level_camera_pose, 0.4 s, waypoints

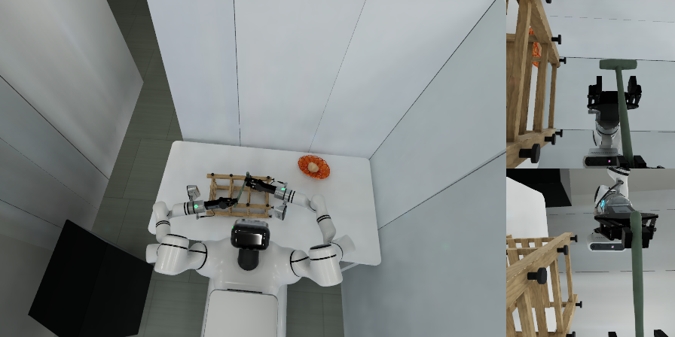R -3 1154 537, -93 10 35, -10 -99 2, 42. L -60 1151 440, 99 -6 14, -6 -100 2, 11. Camera 1412, 1 88 47, 100 -2 0
R499789384407510535490401502042 L485788360599494514494400502011

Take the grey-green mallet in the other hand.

R497788385406505534495400502042 L486788360599494514494400503000
